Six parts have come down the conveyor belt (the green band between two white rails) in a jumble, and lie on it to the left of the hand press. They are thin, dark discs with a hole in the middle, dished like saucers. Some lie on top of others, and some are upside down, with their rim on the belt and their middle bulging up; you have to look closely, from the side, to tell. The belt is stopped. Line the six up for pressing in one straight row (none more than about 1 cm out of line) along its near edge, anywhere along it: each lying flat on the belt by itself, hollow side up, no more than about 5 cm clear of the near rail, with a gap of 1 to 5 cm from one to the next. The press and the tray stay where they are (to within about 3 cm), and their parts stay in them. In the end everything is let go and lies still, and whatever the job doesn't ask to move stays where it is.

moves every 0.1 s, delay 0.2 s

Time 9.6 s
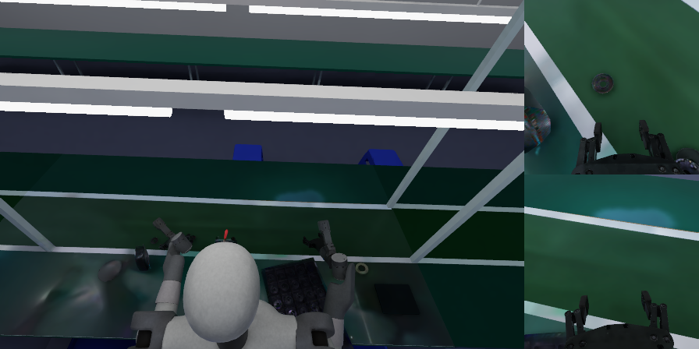C545 R574763404479556580596495528071e571758280 L388801407444571543561500579050e424759300

L540500481500517500500e502504465
L535501484500514500500e505503472
L527501487500509499500
L520500490500505500500
L511500495
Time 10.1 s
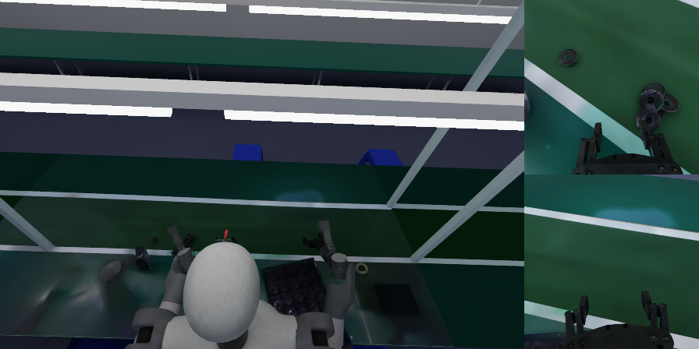C545 R574763404479556580596495528071e571758280 L407801399458571557580500560050e424761285

L505501499
hold
hold
L501496505497505501500
L501493511493511502500
L499491516488521504500
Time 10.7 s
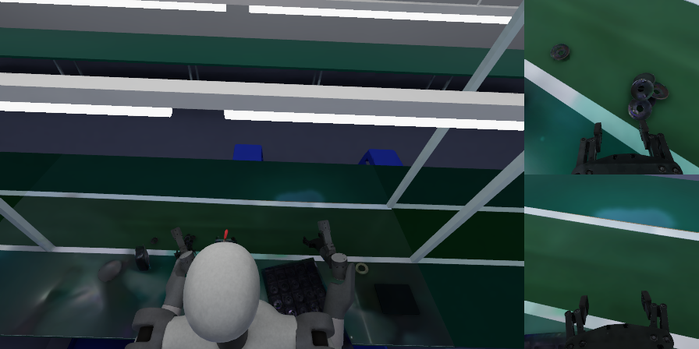C545 R574763404479556580596495528071e571758280 L410801398460572557583502556050e422760285

L498493517484529505500
L495493517482533506500
L495494517480535507500
L494495517480535508500e420419561
L488496517480536510500
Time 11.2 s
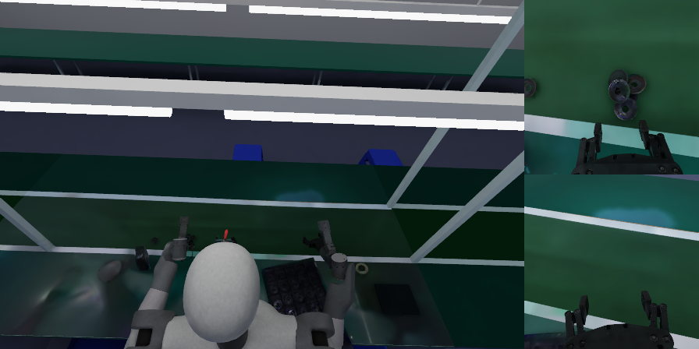C545 R574763404479556580596495528071e571758280 L414799406486587547599515502050e405749300

L486497516479537510500e471408566
L486498515477539510500e497412569
L483499516474543510500e520418572
L478500516471547512500e544429575
L474501514471547514500e561448571
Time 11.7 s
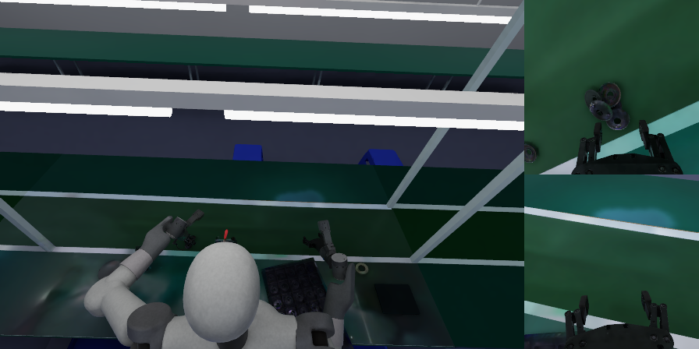C545 R574763404479556580596495528071e571758280 L416801413500597526583515447050e391719326

L468500512472546516500e575467564
L466499509479533515500e568485546
L472499508488519512500e553501527
L488501507497505505500
L498504499
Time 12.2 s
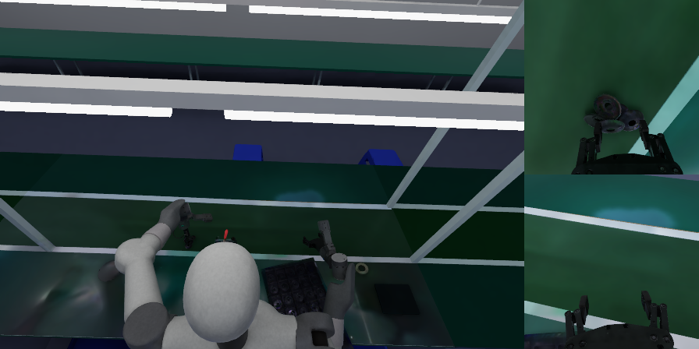C545 R574763404479556580596495528071e571758280 L410805418493600497543500410050e408707346

L499501499
hold
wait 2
L499503499
L498506499501500500500
L498506500
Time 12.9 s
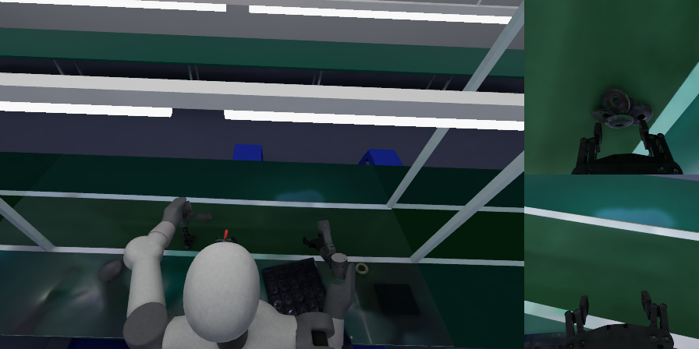C545 R574763404479556580596495528071e571758280 L409806418492600496543499410050e413709348

L499506499
L500506500
L501505501
L501503501
L501503501
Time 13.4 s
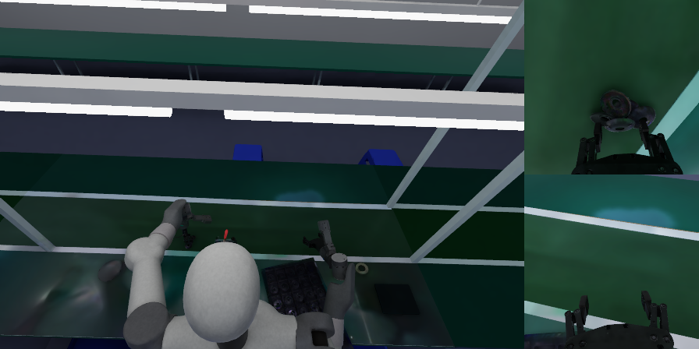C545 R574763404479556580596495528071e571758280 L408809417492600496543500410050e414710348

L501504501
L501504500
L501503500501500500484e499498500
L500500500500500500485
L500500500500500500489
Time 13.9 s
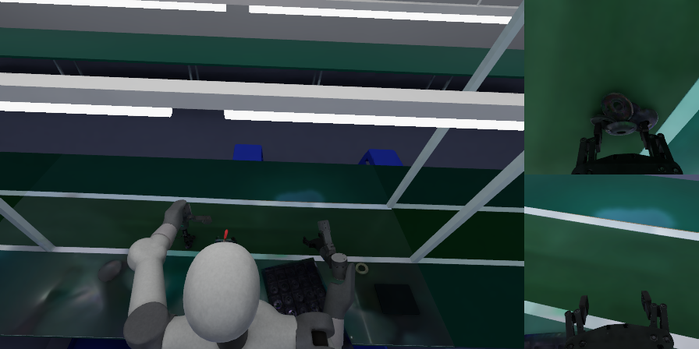C545 R574763404479556580596495528071e571758280 L408811417492600496544500410046e415711348

L500500502501500500494
L500499500501500500495
L500498500501500500495
L500498500500500500505
hold
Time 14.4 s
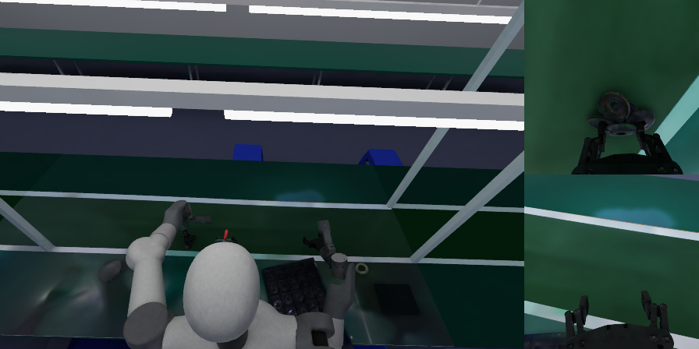C545 R574763404479556580596495528071e571758280 L408811417492600496543500410040e414710348

hold
hold
hold
L500496500
L500492500
L498489500501499499500
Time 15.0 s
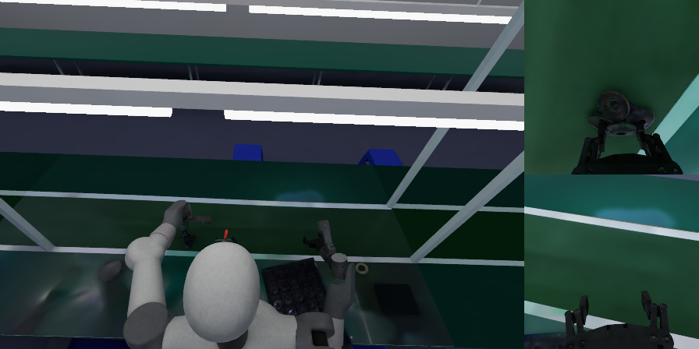C545 R574763404479556580596495528071e571758280 L409810417492600496543500410040e413709348

L496487500502498499500
L494488501504496499500
L495490502506494499500
L494492501508492498500
L494492501509491497500
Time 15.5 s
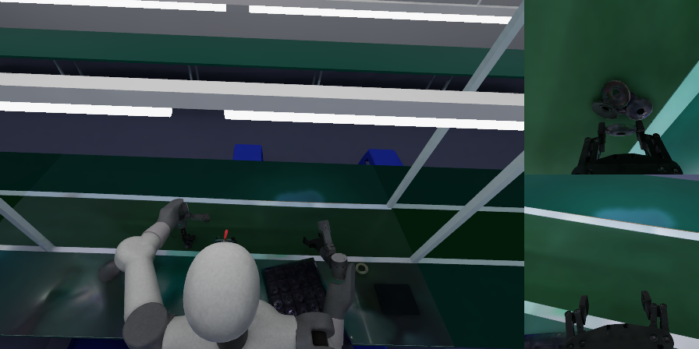C545 R574763404479556580596495528071e571758280 L406805417492600501548504412040e405705345

L492492500510489497500
L492493501512487497500
L492495499512486497500
L492496498512487497500
L492496499513487496500
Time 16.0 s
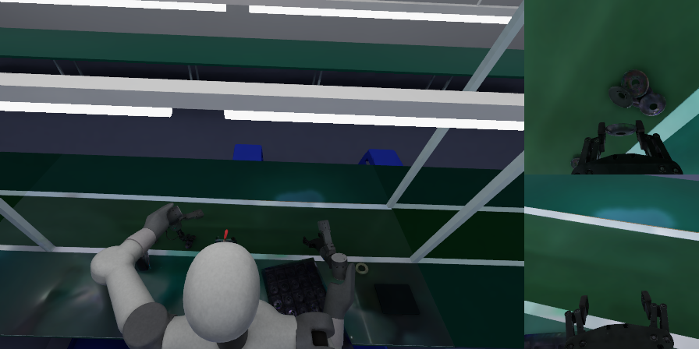C545 R574763404479556580596495528071e571758280 L402801418493598520566519427040e391705335

L492497499513486496500
L491498498513486497500
L492499498513486497500
L491500498512486497500
L491500498512486497500
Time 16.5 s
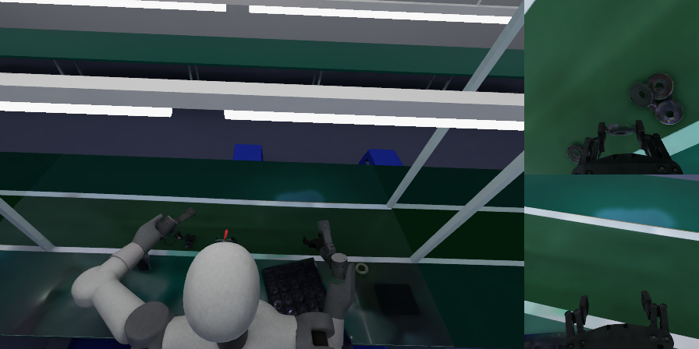C545 R574763404479556580596495528071e571758280 L397799419489590542583532453040e382710321

L491499498513486497500
L491500498513486497500
L491501498513487497500
L491501498513487497500
L490501497512486497500
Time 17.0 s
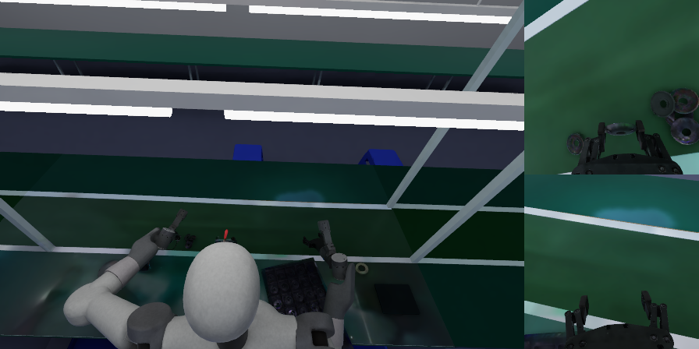C545 R574763404479556580596495528071e571758280 L392798419480578560592535484040e379717312

L490501498512486497500
L491501499513486497500
L493502499513486497500
L494504498512486497500
L492504499512486497500
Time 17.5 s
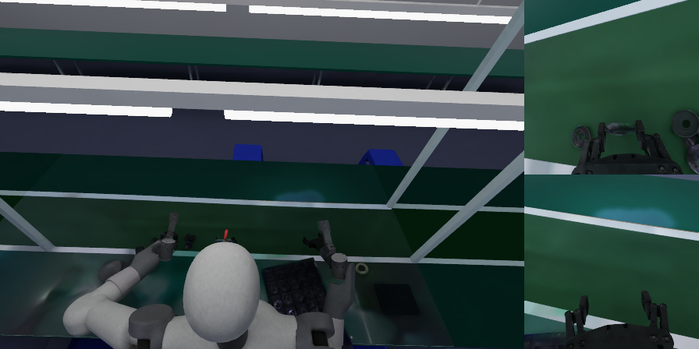C545 R574763404479556580596495528071e571758280 L387797419466562570593531518040e380723307

L491504499512486497500e512522495
L490504499513486497500e514523496
L490506498513486497500
L490506498512486498500
L491506499511487497500
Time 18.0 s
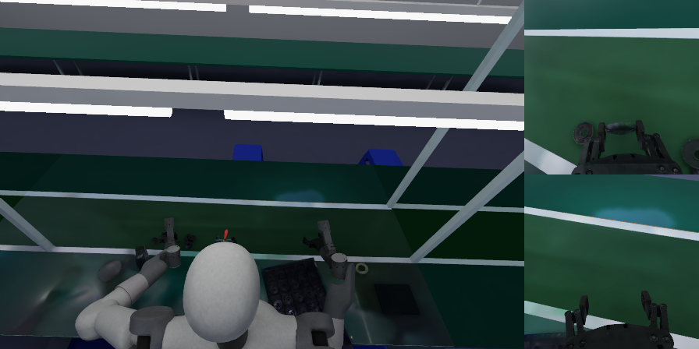C545 R574763404479556580596495528071e571758280 L382798419450546573586519547040e386732307

L491507500511487497500
L491507500510489498500
L493509499508490498500
L492509498506492499500
L494509499505494499500
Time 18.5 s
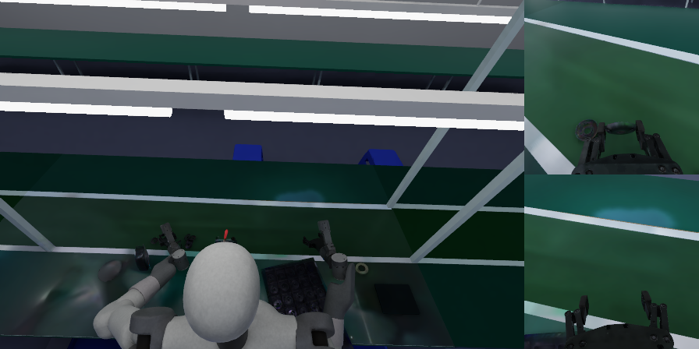C545 R574763404479556580596495528071e571758280 L378801419436534569574505567040e394740309

L494509499504495499500
L496510500502497499500e512509500
L498508500
L498508499
L499504499
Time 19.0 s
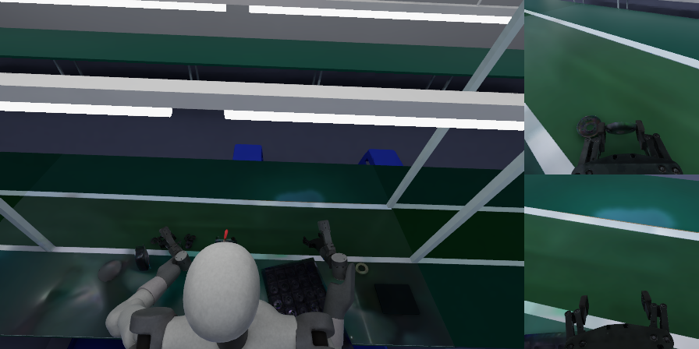C545 R574763404479556580596495528071e571758280 L376805419432531566570500572040e400744311

hold
hold
hold
L500502499
L501505499
L501506499
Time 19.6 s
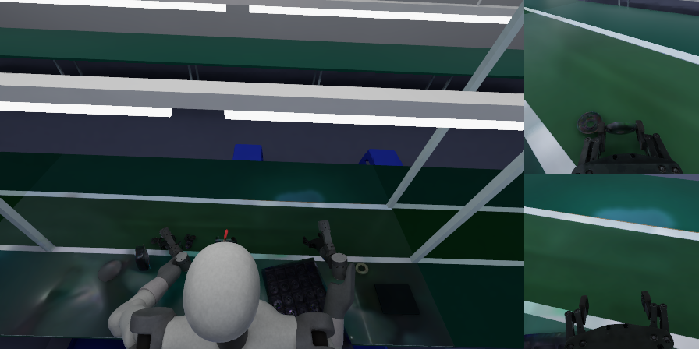C545 R574763404479556580596495528071e571758280 L376806419432531566570500572040e401745311

L500505499
L500503499500501501514
L500501500500501501510
L500501500500500500506
hold
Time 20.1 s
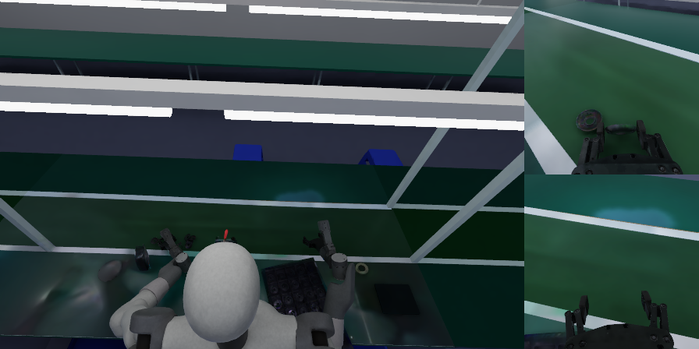C545 R574763404479556580596495528071e571758280 L376808419432531567570500571049e402746311

hold
hold
L502491498
L504481497499500500500
L517480489495503497500
L529484481492505493500
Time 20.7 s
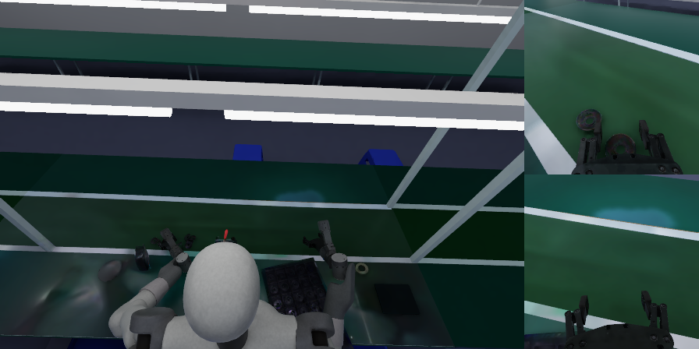C545 R574763404479556580596495528071e571758280 L377805418432532566570500572050e400745309

L537489476491506491500
L539492475490507491500e487497478
L540495474489507491500e492500479
L539498473490506491500
L534498477492505493500
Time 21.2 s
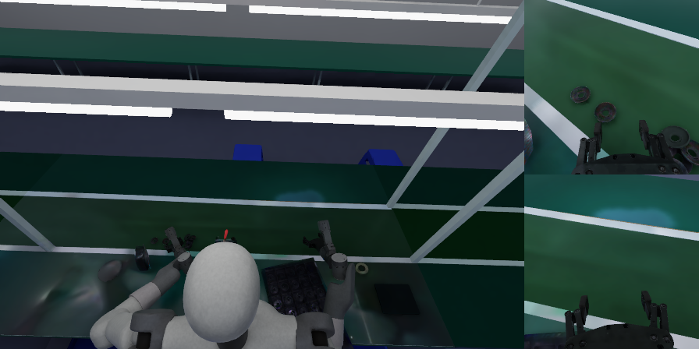C545 R574763404479556580596495528071e571758280 L396801407446553565577501564050e392741301

L530498480493504494500
L522498486496503496500
L516498490e505507492
L507500494e505507493
L504501497
